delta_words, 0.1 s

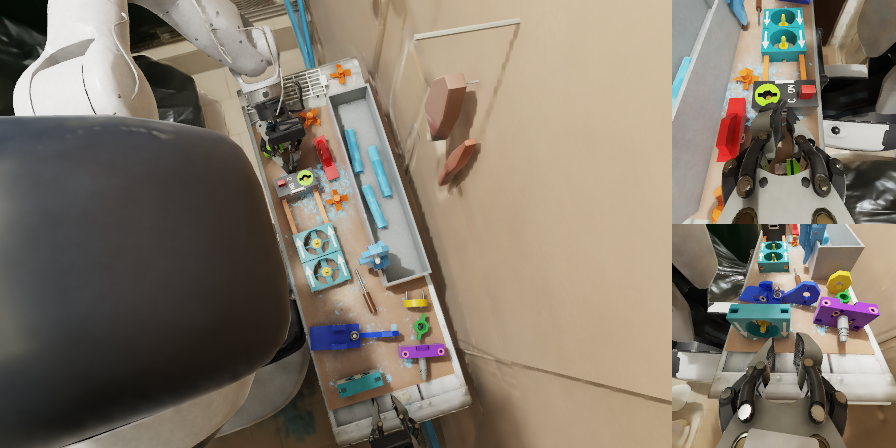R 93 1011 -157, -26 34 90, 96 -1 28, 27. L -97 1012 310, 29 49 -82, -94 0 -33, 0. Camera 1056, 0 98 19, 100 0 0

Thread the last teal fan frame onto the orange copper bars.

R left 1 down 4 away 5 tipaway 0 close 1 L right 0
